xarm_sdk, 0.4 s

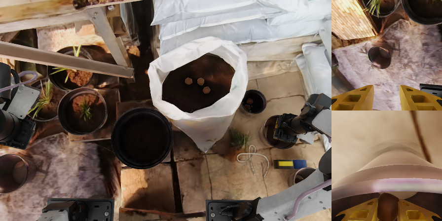R 275 -450 58, -1 -1 -100, -96 29 1, 16. L 230 334 390, 7 40 -92, -25 -88 -40, 25. Camera 166 -21 881, 22 1 -97, 1 -100 -1
right.set_servo_cartesian([274.9, -450.3, 58.4, 179.5, -0.7, -107.0])
right.set_gripper_position(141)
left.set_servo_cartesian([229.9, 333.9, 389.6, -156.5, 2.2, -14.6])
left.set_gripper_position(229)

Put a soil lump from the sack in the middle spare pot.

right.set_servo_cartesian([267.3, -444.3, 54.4, 178.9, 0.4, -105.9])
right.set_gripper_position(107)
left.set_servo_cartesian([229.8, 333.8, 389.8, -156.4, 2.2, -14.6])
left.set_gripper_position(236)
